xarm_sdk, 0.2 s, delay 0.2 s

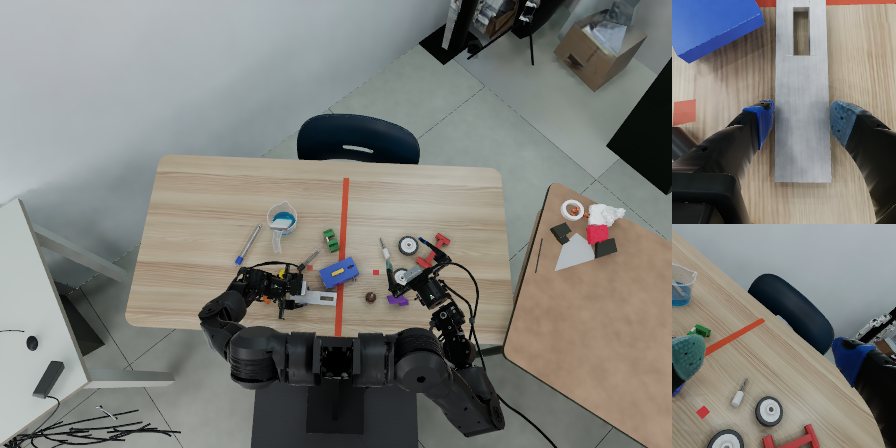R 267 -169 285, 87 47 -15, 48 -77 41, 92. L 203 104 19, -5 -69 -72, -100 8 -1, 40. Camera -41 -6 1324, 35 1 -94, 2 -100 -1
right.set_servo_cartesian([267.5, -168.5, 285.0, 110.2, -64.2, 99.8])
right.set_gripper_position(850)
left.set_servo_cartesian([202.9, 104.3, 19.0, -179.5, -43.9, -95.1])
left.set_gripper_position(367)

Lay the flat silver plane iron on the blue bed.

left.set_servo_cartesian([188.4, 85.4, 104.2, -179.8, -45.8, -80.9])
left.set_gripper_position(0)
